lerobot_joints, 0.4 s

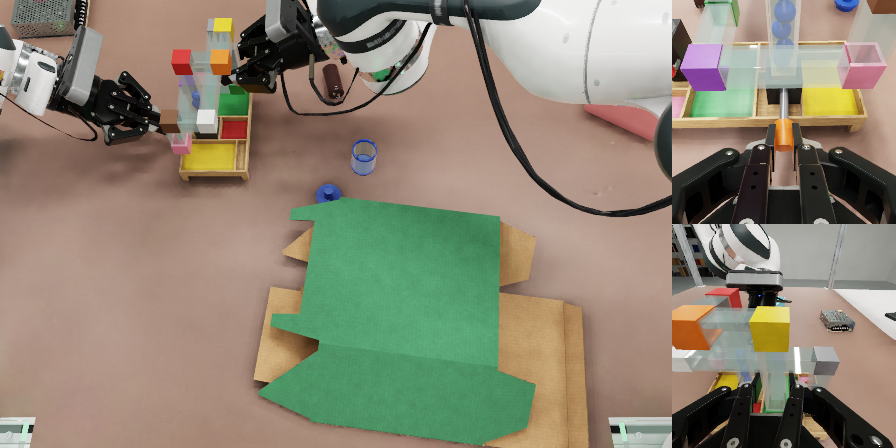R joints 17 71 45 -64 34 156 -97, 594 160 128, 0 89 -46, 100 1 0, 37. L joints 8 35 -17 -119 -69 133 143, 539 276 53, -1 -79 -61, -100 2 0, 16. Camera 20 -6 834, 40 -1 -92, -1 -100 1
{"right_j1.pos": 16.6, "right_j2.pos": 71.1, "right_j3.pos": 45.1, "right_j4.pos": -64.4, "right_j5.pos": 34.3, "right_j6.pos": 155.8, "right_j7.pos": -97.3, "right_grip.pos": 41, "left_j1.pos": 8.3, "left_j2.pos": 34.8, "left_j3.pos": -17.5, "left_j4.pos": -119.3, "left_j5.pos": -68.9, "left_j6.pos": 133.2, "left_j7.pos": 142.6, "left_grip.pos": 18}

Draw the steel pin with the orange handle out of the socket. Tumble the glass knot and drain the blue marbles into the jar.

{"right_j1.pos": 16.6, "right_j2.pos": 71.8, "right_j3.pos": 45.6, "right_j4.pos": -63.7, "right_j5.pos": 34.0, "right_j6.pos": 155.9, "right_j7.pos": -97.4, "right_grip.pos": 42, "left_j1.pos": 8.4, "left_j2.pos": 34.8, "left_j3.pos": -17.5, "left_j4.pos": -119.3, "left_j5.pos": -68.8, "left_j6.pos": 133.1, "left_j7.pos": 142.6, "left_grip.pos": 1}
